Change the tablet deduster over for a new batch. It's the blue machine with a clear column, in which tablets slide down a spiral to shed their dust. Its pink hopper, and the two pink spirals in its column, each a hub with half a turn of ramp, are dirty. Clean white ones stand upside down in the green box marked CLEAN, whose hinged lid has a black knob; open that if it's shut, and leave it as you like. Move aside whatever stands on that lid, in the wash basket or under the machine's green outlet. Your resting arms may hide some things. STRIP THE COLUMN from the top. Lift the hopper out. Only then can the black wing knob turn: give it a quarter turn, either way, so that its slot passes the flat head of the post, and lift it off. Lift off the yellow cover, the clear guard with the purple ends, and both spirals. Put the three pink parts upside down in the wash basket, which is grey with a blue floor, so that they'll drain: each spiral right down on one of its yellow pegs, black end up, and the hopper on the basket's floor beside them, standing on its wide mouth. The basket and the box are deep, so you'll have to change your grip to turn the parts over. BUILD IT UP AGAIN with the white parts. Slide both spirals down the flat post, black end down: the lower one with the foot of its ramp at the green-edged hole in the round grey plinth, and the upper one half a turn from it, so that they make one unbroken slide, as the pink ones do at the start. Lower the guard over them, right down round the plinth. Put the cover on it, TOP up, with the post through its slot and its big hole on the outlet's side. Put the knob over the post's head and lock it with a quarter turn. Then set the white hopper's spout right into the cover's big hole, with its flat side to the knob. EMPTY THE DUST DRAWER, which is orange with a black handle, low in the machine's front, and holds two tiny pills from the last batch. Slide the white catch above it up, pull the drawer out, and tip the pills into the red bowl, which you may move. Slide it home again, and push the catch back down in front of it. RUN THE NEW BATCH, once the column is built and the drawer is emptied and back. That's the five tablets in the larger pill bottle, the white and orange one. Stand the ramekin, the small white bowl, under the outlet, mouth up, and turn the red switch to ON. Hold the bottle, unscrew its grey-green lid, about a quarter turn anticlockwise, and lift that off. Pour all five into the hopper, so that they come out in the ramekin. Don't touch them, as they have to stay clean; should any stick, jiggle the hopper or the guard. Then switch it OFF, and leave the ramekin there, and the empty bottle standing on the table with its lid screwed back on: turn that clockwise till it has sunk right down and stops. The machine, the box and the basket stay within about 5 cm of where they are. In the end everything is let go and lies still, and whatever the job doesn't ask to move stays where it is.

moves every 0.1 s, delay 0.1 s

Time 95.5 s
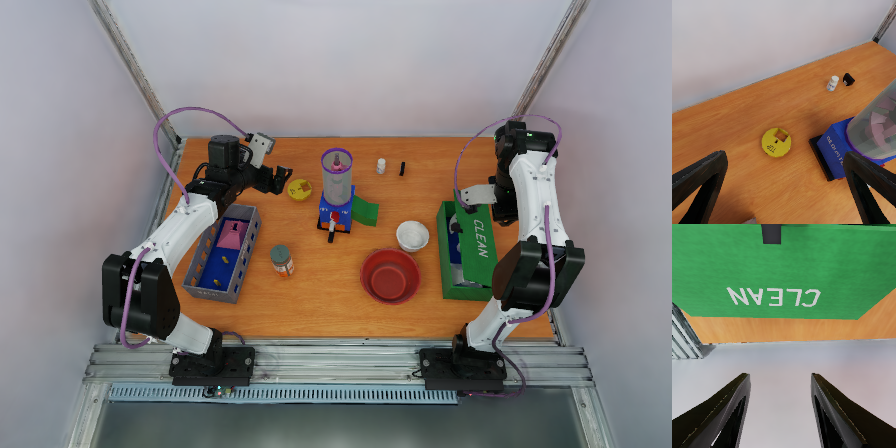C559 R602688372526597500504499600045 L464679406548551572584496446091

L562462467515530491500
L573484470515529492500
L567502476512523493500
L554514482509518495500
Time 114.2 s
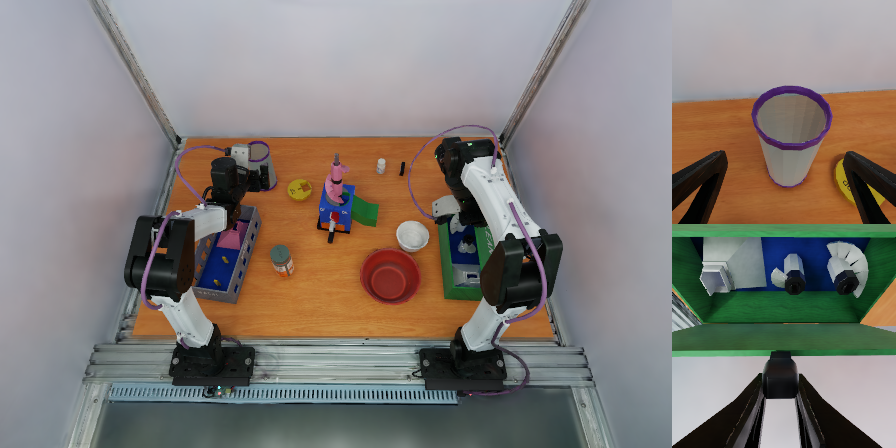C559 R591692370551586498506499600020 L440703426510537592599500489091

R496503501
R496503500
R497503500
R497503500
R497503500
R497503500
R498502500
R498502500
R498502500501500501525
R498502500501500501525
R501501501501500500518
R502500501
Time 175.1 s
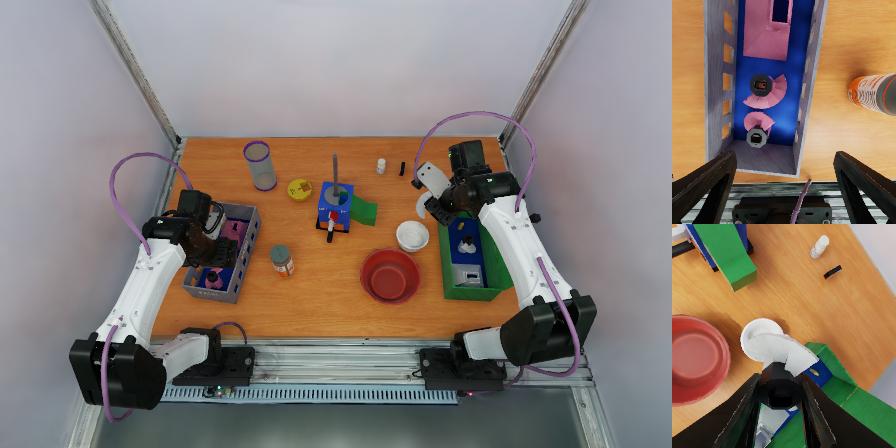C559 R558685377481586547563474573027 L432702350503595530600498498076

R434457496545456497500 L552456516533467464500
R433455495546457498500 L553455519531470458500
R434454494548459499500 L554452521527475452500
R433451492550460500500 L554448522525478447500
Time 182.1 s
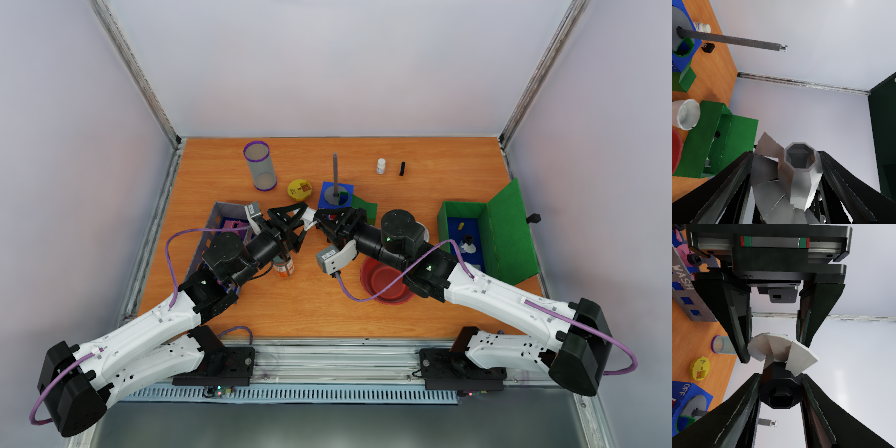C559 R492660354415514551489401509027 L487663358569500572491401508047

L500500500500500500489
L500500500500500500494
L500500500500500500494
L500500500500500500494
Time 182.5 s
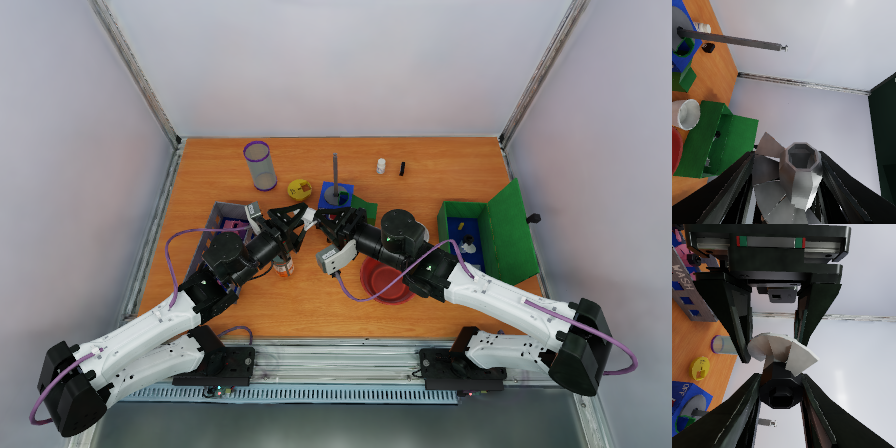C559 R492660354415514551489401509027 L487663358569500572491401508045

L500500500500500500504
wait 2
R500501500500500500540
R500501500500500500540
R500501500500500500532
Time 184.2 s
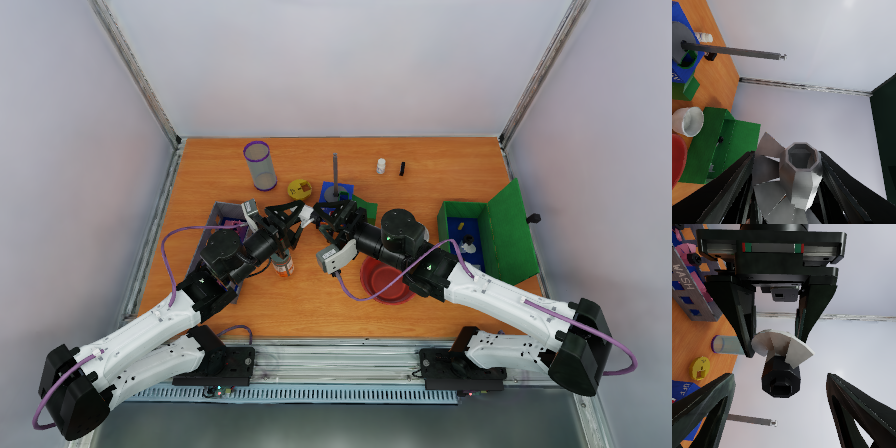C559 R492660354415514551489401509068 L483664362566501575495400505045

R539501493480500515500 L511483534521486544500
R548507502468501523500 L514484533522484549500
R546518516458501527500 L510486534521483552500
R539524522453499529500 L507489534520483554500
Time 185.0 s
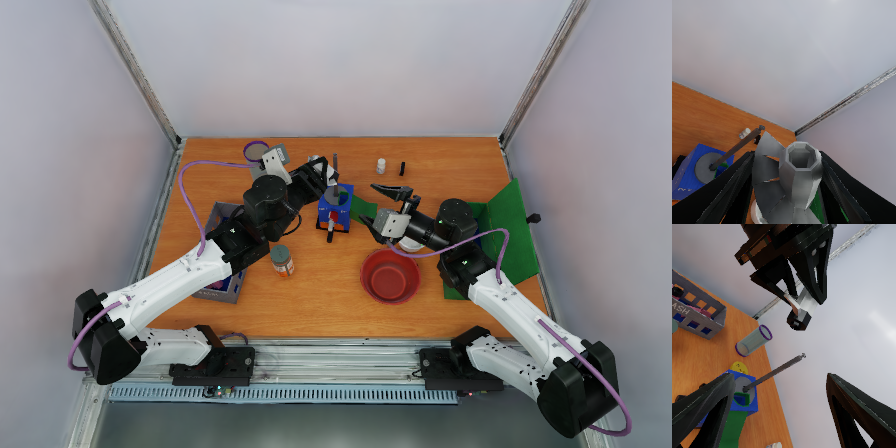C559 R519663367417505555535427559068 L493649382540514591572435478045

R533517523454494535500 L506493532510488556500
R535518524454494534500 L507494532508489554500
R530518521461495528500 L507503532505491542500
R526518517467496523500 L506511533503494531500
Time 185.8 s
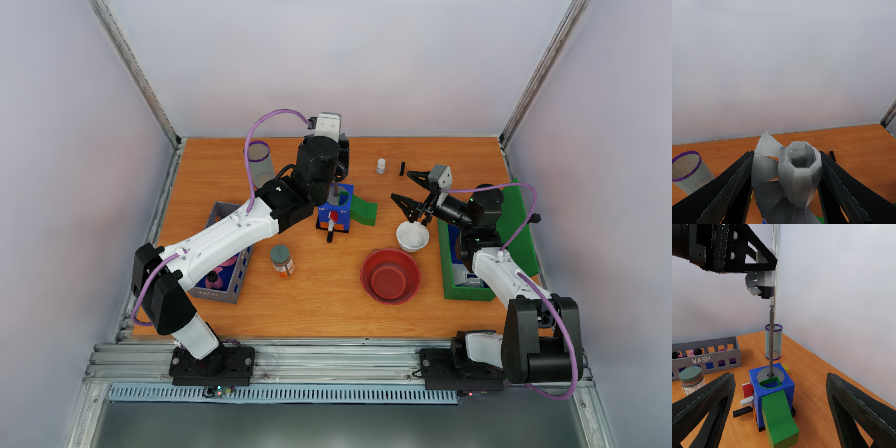C559 R538671383416499555555496584068 L500650401516522596599500484045

R498505496497499501500 L500496505
R499506497497499501500 L501493502503500497500
R499506497 L501494502502500498500
R499506497 L501495502502500498500
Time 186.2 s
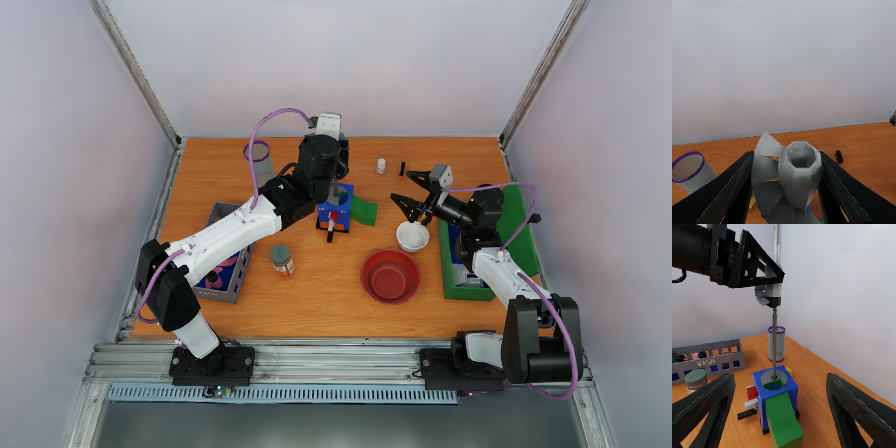C559 R538670382416499554554498584068 L499651403515522596599501485045

R499505498 L500496502
R499503499 L500497502
R500500499 L500498501
hold
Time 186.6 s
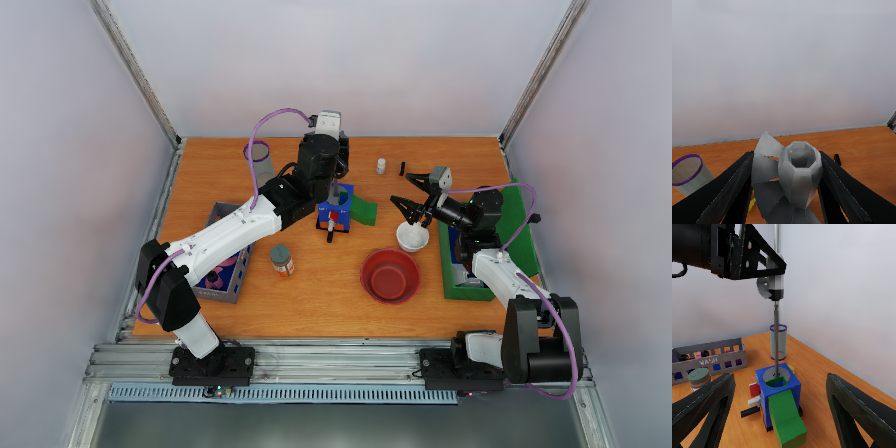C559 R538672382416499554554500584068 L500650403515521597599500485045

hold
hold
L499502501
hold
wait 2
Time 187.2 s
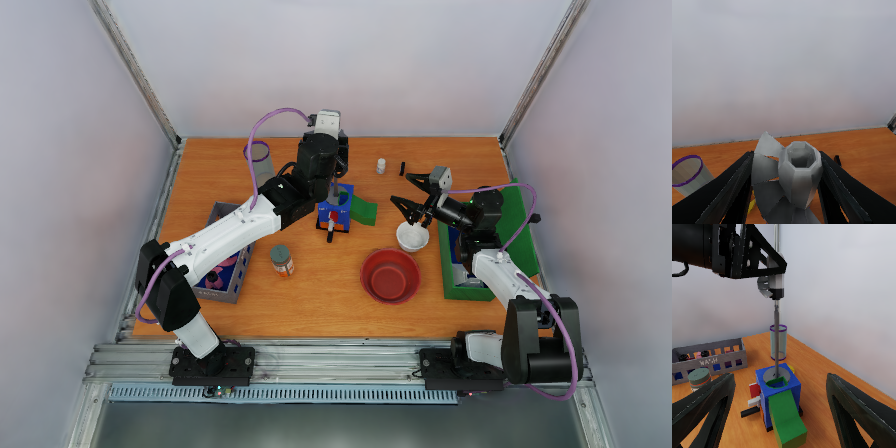C559 R538672381416499554554500584068 L499649403515520597599500485045

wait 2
L501505500
L501509501
L501514501
L500518501
L500524501498500502500
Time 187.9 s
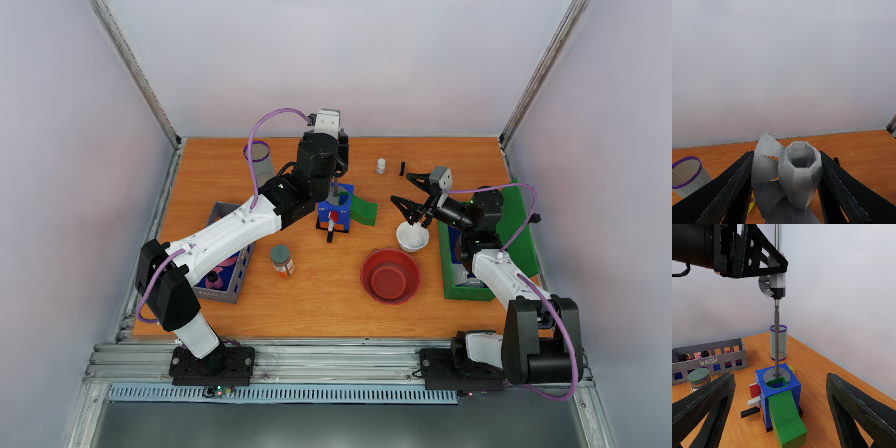C559 R538671381416499554554500584068 L500649404515519597599499485045

L499526500497500503500
L499526500497500503500
L499527500497500503500
L499524500497500502500
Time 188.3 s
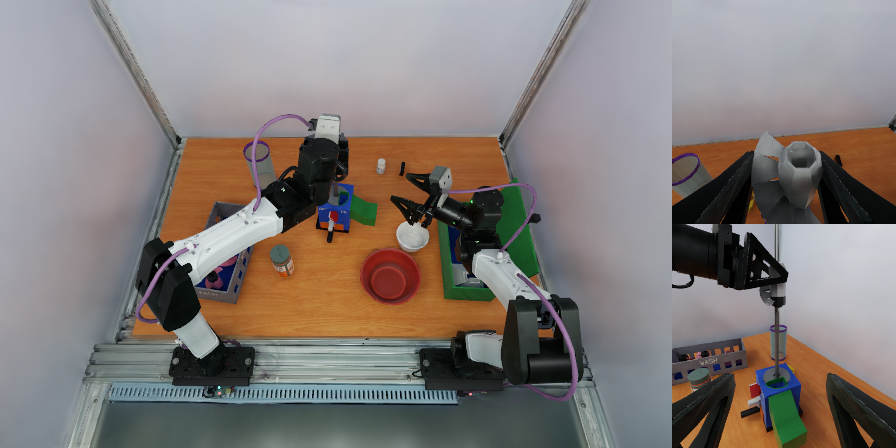C559 R538671381416499554554500584068 L500652404515519597599499485045

L499524499496500503500
L499524499495500504500
L499524498495500504500
L499524498495500504500
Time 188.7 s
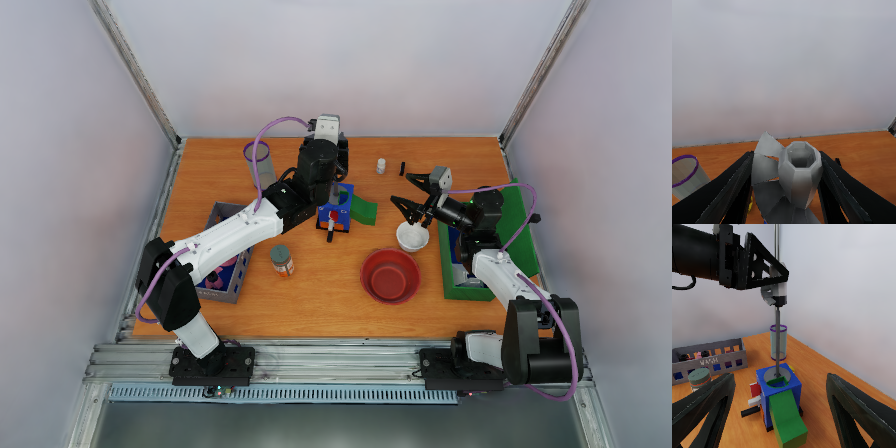C559 R538672381416499554554500584068 L499652404514518597599498486045

L499524498495500504500
L499522498495501504500
L500514499497501503500
L500503500
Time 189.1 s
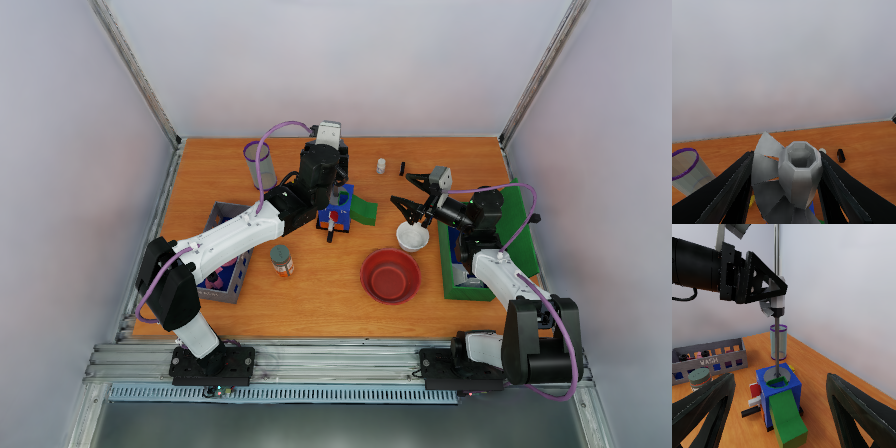C559 R538672381416499554554500584068 L499658404515522597599501485045

hold
L499497500
L499497500
L499497500
L499497500
L499497500
L499497500
L499497500
L500497500
L500497499
L500497499
L500497499
L500497500
L500497499
L500497499
L500497500
R508510501492506499495 L500503500499500500508
R516520501483511498495 L501508500
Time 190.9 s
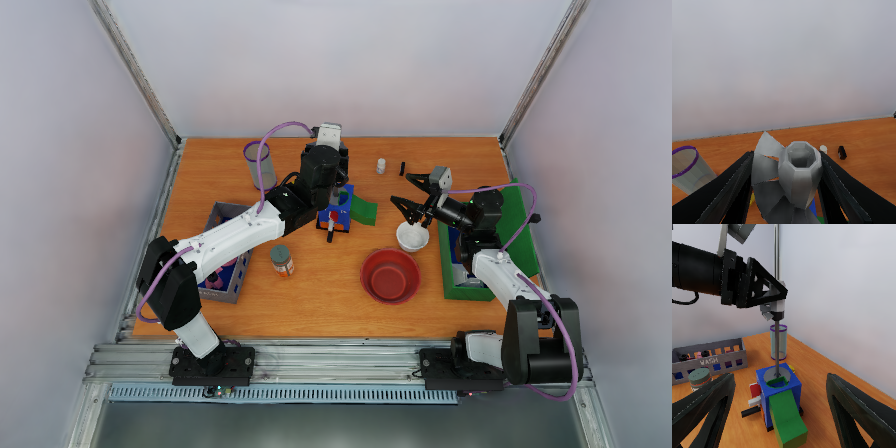C559 R538672381416500554554500584068 L499659404515523596599502484045

R526529499475517496495 L501518501
R536533500470523494500 L501527501
R542538500467526491500 L501536501
R544540500465527489500 L501539501
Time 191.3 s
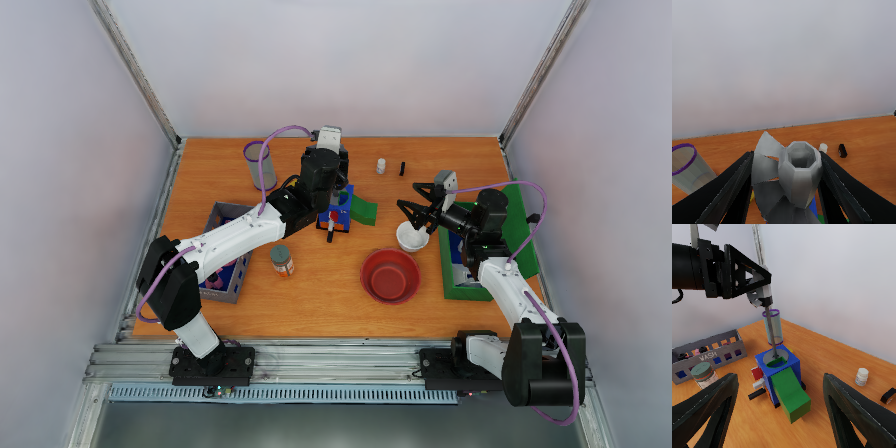C559 R544677379423513562564516576063 L499663404515523596599502484045

R547538500464527487500 L501541502
R550534498464526485500 L502543503
R553533495462525482500 L502545503
R554535493460525481500 L502546503
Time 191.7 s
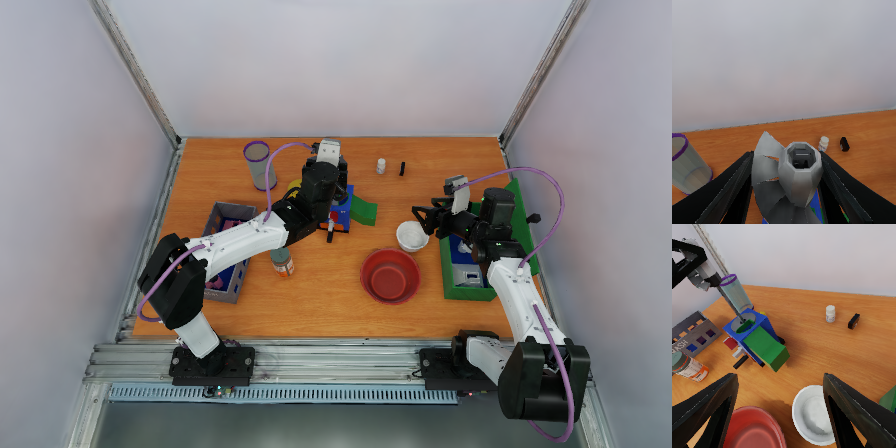C559 R556688379442543569582530549063 L499672403516523596599502484045

R554538491458523479500 L501542503
R555539488457521478500 L501539502
R556537485456518476500 L501539502
R557534484456515476500 L501539502
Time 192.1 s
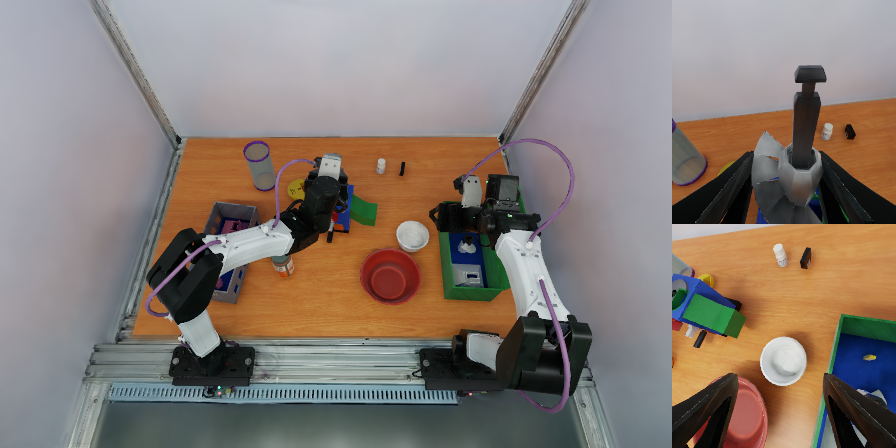C559 R570698378466576555594529518063 L499684403515525596599502483045

R557531484456512476500 L501536502
R556530484456509476500 L500532502500499500500
R548524487463506480500 L500521501
R539517491471503484500 L500513501
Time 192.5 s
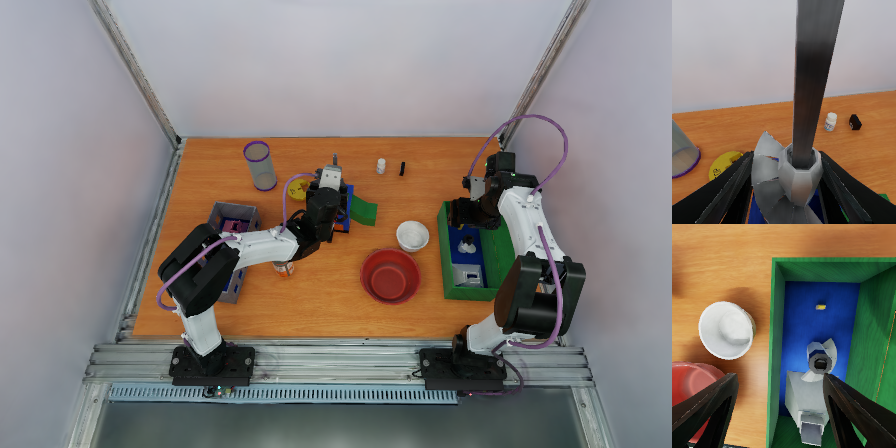C559 R584708377488597521599513497063 L499694404515525596599502484045

R526507491482501489500 L500509501
R518498492490500492500 L500509501
R512494494495499495500 L500509501
R509493497497499496500 L500509501
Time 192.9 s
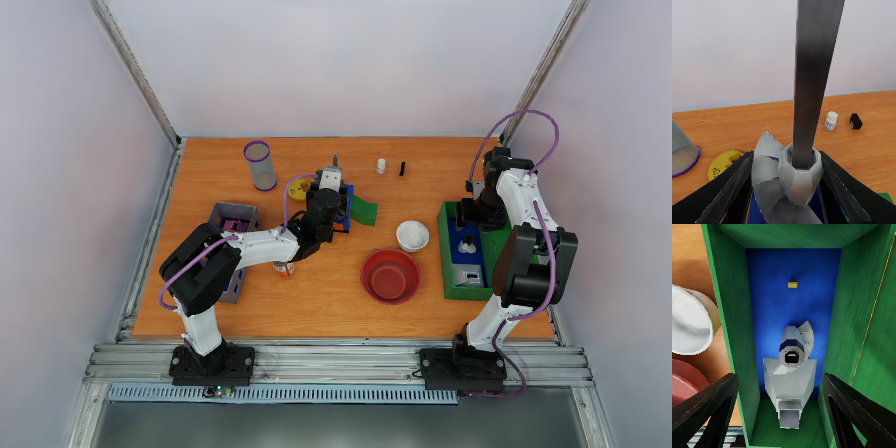C559 R590712375497600502600503494063 L499694404515525596599502484045

R508493500499499497500 L500508500
R508494501499499497500 L500506500
R507496500 L500503500
R505499499 L500503500
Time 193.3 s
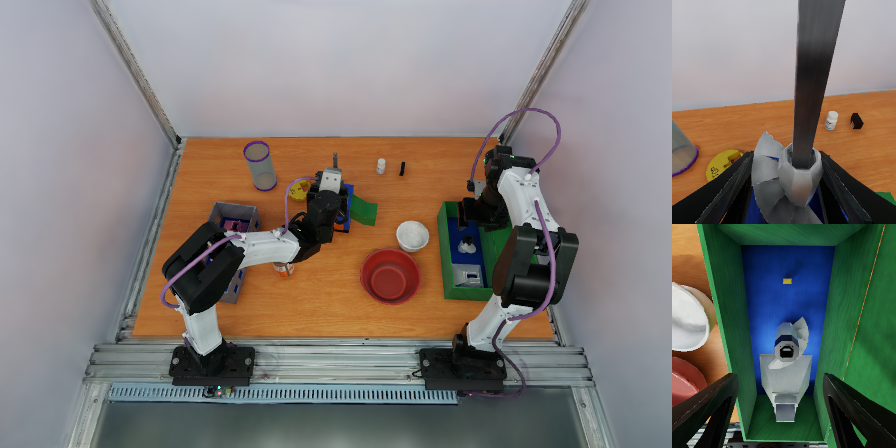C559 R591711375499600502600501494063 L499696404515524596599502484045

R502501499 L500503500
L500503500
L500503499
L500503499
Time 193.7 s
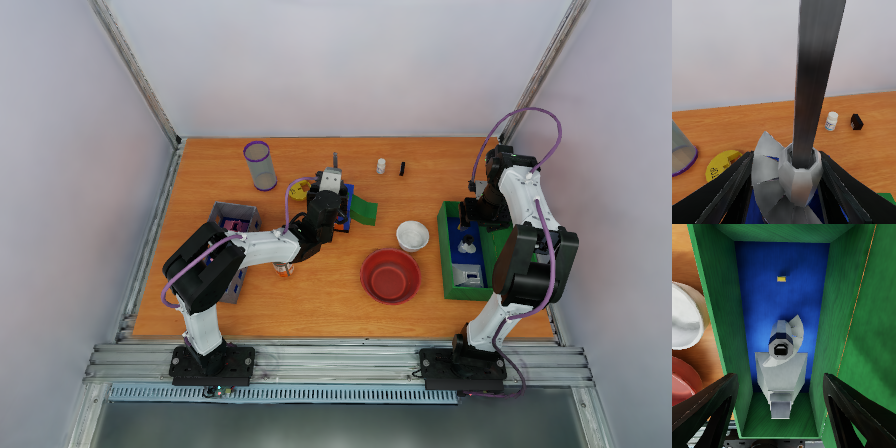C559 R592711375500600500600500495063 L499696404515524596599502484045

L500503499
L500503499
L500503499
L499503500
L499503500
L499503500
L500502499
L500502499
L500503499
L499502500
L499502500
L499502500
L500502500
R500509503502501500500 L500502499500500501532
R500519506 L500502500500500501532
R500530505 L499500500500499500522
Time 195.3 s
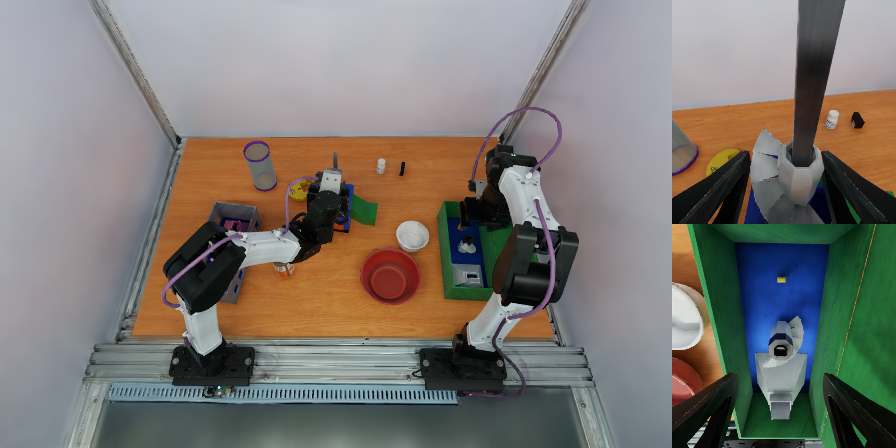C559 R593711376500600501600500495063 L499697404514525596599503484065

R499540501 L498493501
R498544497 L496486486503499498500
R498543495498500501500 L494483472502499498500
R498530497 L493478459503500497500
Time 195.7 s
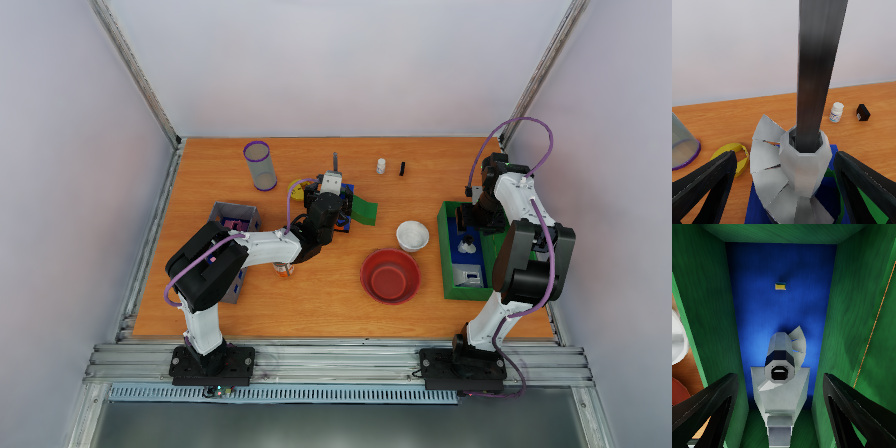C559 R593720376500600502600500495063 L498701403512528595599506485076

R499519498 L497465453505501495500
R499512499 L498463468506500493500
R499510497 L497471484505498493500
R498510494 L496482497503497494500
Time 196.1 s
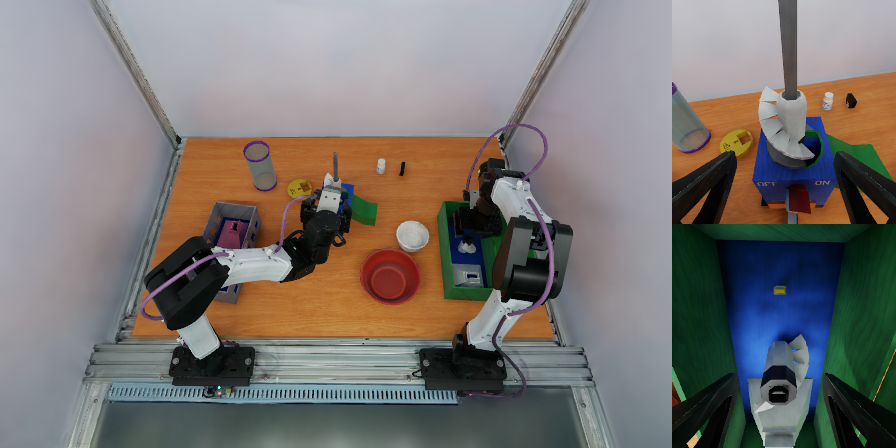C559 R593723377501600503600500495063 L498696390515527595598507482076

R498510493 L496489500502498496500
R498509493 L497489500502499496500
R499505496 L498488500502499496500
R500503499 L498488500502499496500
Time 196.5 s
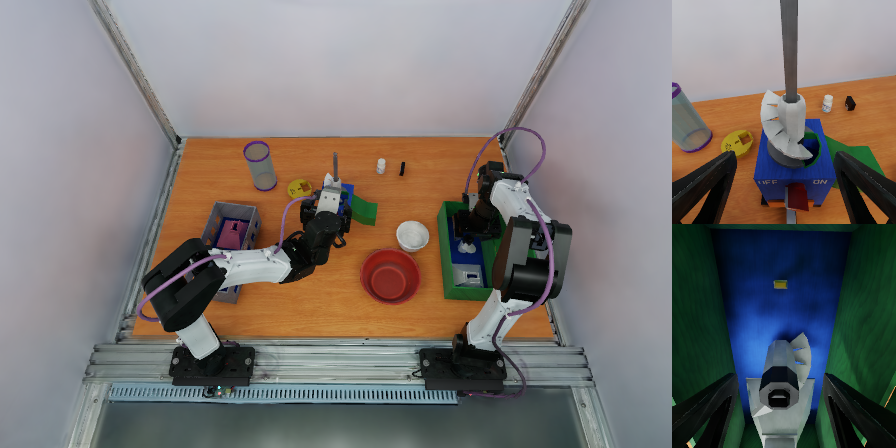C559 R592725375500600501600500495063 L498696389514527595598506484076

L498489500502499496500
L499491500502500497500
L500495500
hold
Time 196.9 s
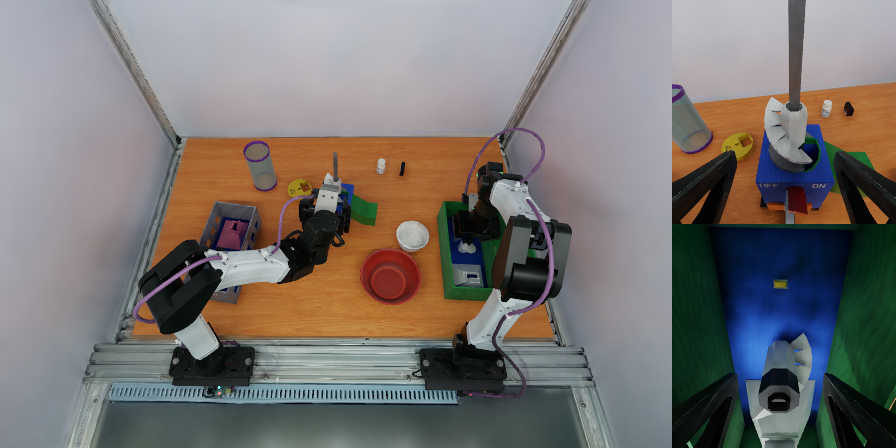C559 R592726375500600501600500495063 L497693389514525596599504484076

hold
hold
hold
R500500499499500500494
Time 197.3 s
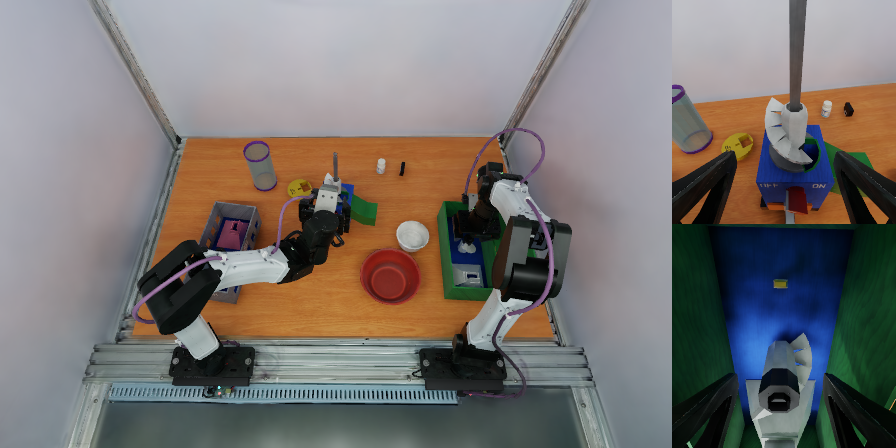C559 R592726375500600501600500495063 L497693389514525596599503484076

R500500499499500500494
R500500499499500500489
R500499499500500500489
R500498500500500500489
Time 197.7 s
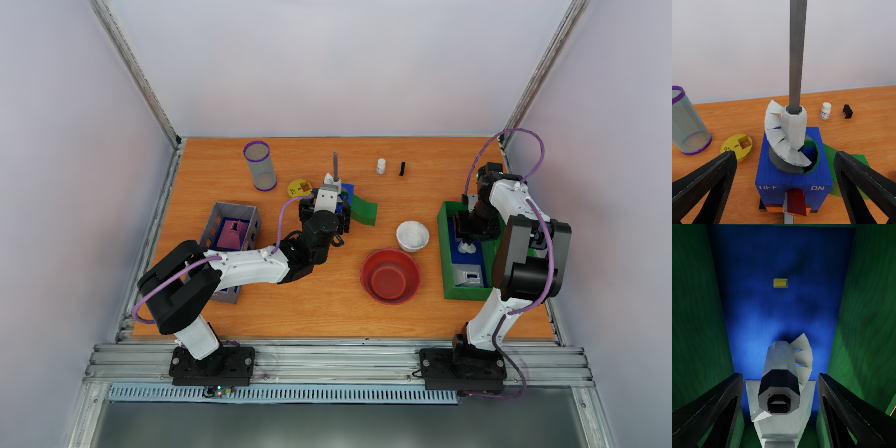C559 R592726375500600501600500495053 L497692389515524596599503484076

R500498500500500500489
R500498500500500500489
R500498500500500500489
R500498500500500500489
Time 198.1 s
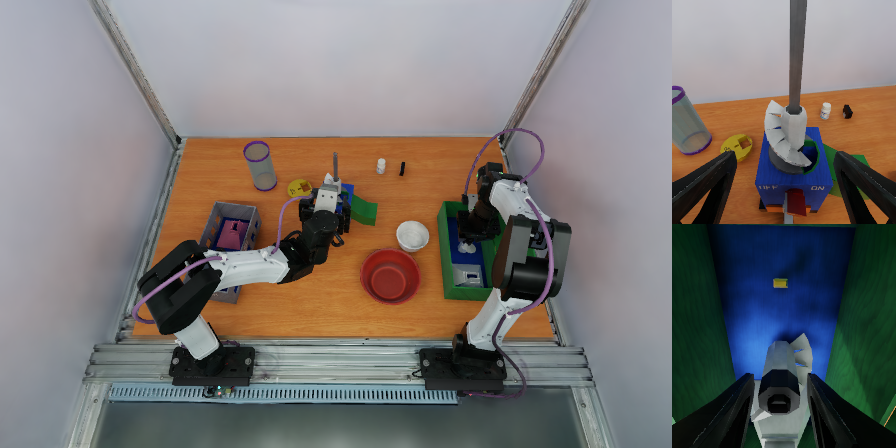C559 R592726375500600501600500495037 L497692389515524596599502484076

R500498500500500500489
R500498500500500500489
R500498501500500500489
R500498501501500499489
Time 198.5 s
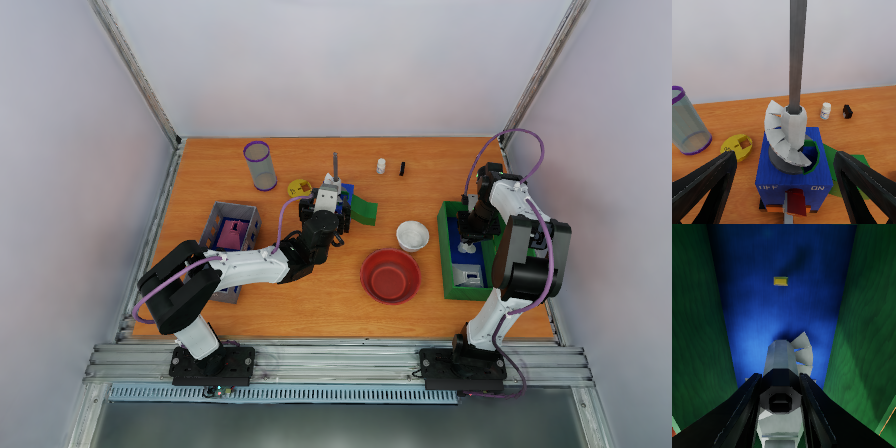C559 R592726375500600500600500495027 L497692389515524596599502484077

R500498501501500499494
R500498501501500500494
R499499501501500500494
R499499501501500500504
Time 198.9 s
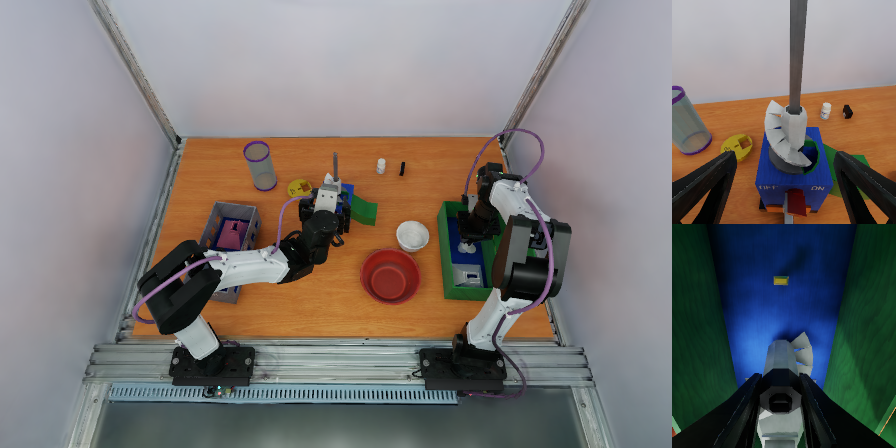C559 R592726375500600500600500495027 L497692389515524596599502484077

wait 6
R500489498499501500500 L493497497498501491500
R499479496 L487493493497503482500
R499468494498500500500 L474485486494505468500
R499458494 L466469481494506456500
R499445494 L466459477493506448500
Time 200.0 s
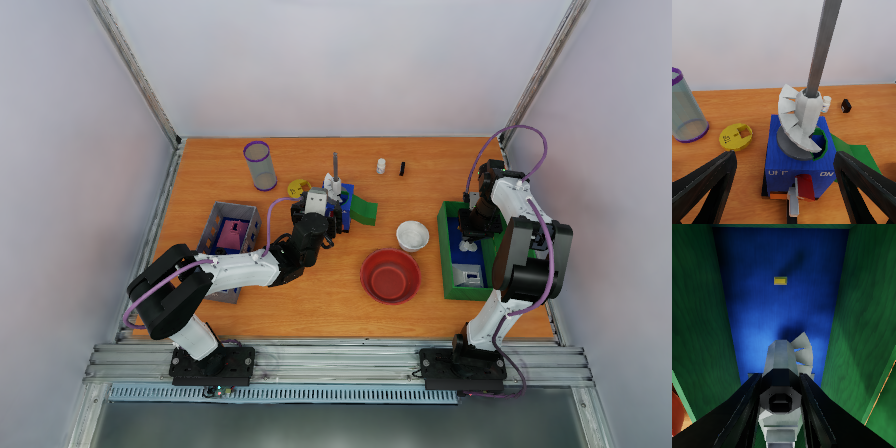C559 R592722375500600500600500494027 L491695387519527594598490483077

R499437493497499501500 L471460474491507446500
R492432495502493501500 L482469472487509447500
R484433496507486501500 L488477469484512449500
R468449492514473500500 L495479468482513450500
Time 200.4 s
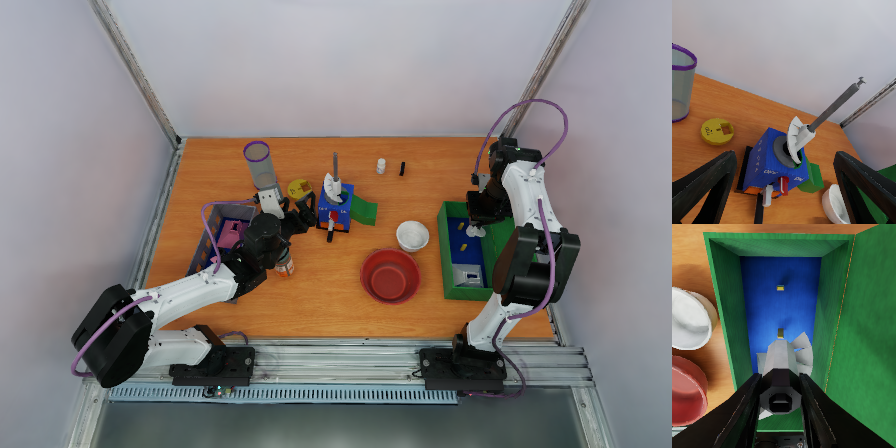C559 R593704377501600504600499495027 L479681381533517593580444482077

R453462493520463499500 L500479466481513450500
R445473493523456499500 L508477465479514450500
R443481495525454498500 L513477464478514451500
R445484501527454497500 L520477463476515453500
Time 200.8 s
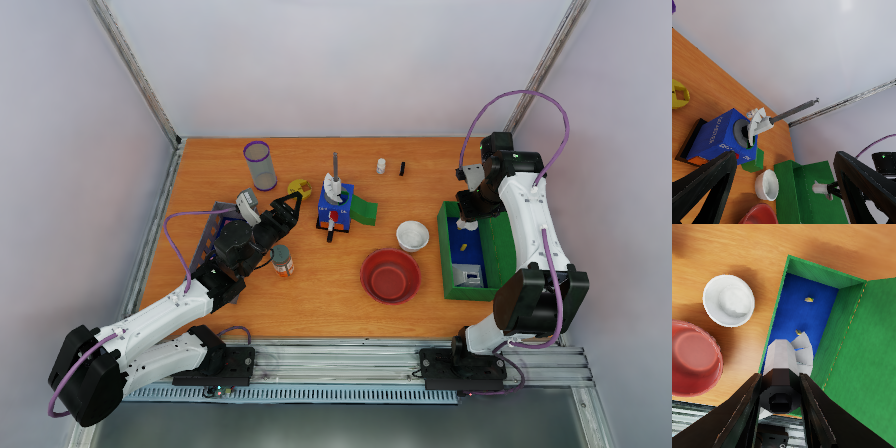C559 R580690372498597522597496526027 L477672372549509587543411485077

R445485505529454496500 L526477461476516455500
R445482507531455496500 L530481464479516463500
R444479508533455496500 L528483469482514471500
R443477509534456496500 L518489482488508481500
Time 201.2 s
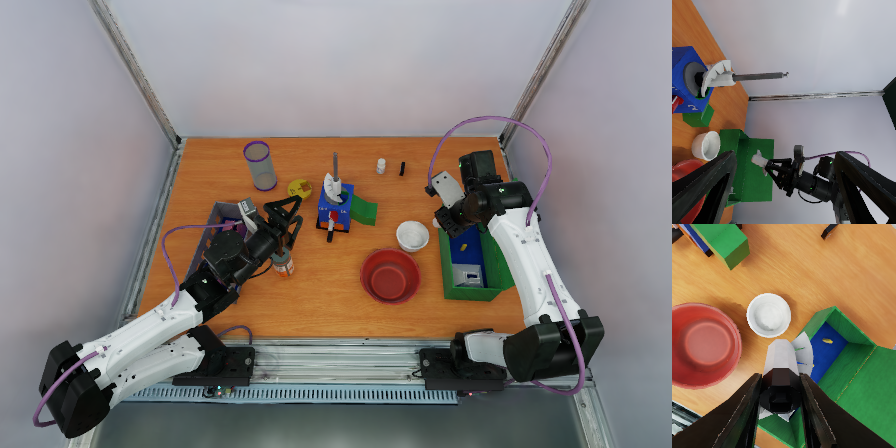C559 R564686368487590542577483561027 L483666362562502578504400499077

R441476509536456496500 L509490490492505488500
R440475508537457496500 L503490496496502492500
R439473508539458496500 L501490497498501495500
R438470507541459496500 L502490496499501496500
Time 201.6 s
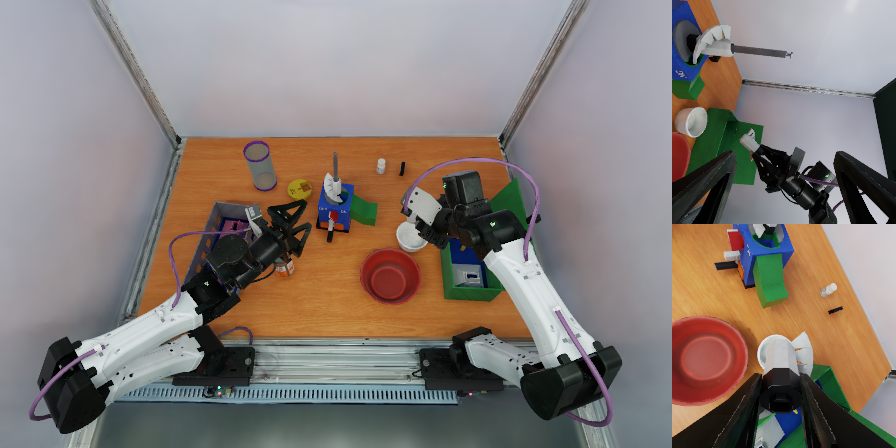C559 R549682366469576557547460579027 L486666359566502575494400508077

R437467506543460497500 L502490497500501496500
R437465505545462498500 L501490497500501497500
R436463503547463499500 L501490498
R436460501549464500500 L500491499
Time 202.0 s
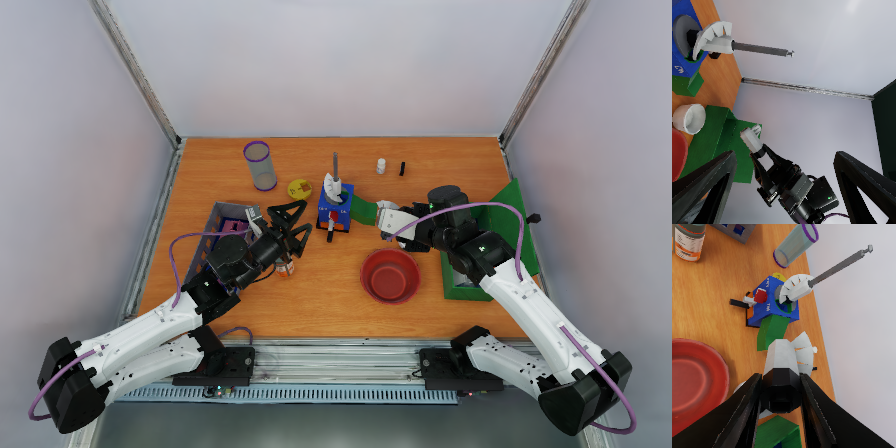C559 R532677364448558563515433573027 L487666359566502575492401509077

R435457499550465501500 L501493499
R436457497551467503500 L500498500
R437457495551468505500
R445469496543474505500
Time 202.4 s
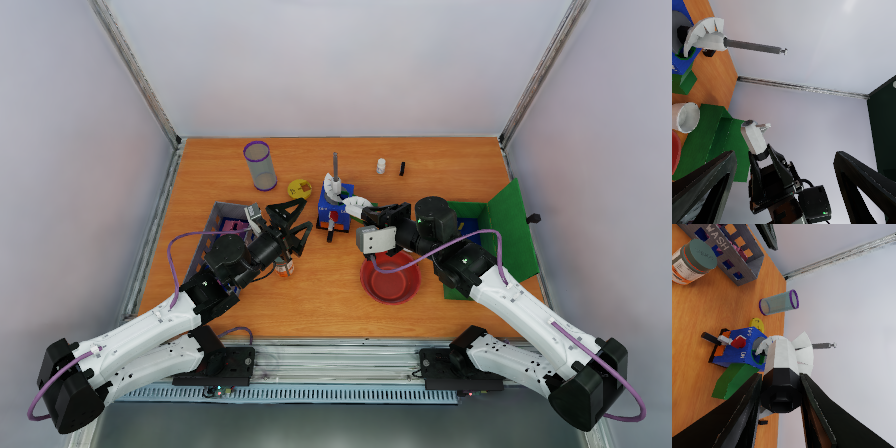C559 R515671362428535560493411544027 L487663358566500575490401508077

R454476496535479505500
R470478497526486505500
R481480498519491505500
R490482499513495504500
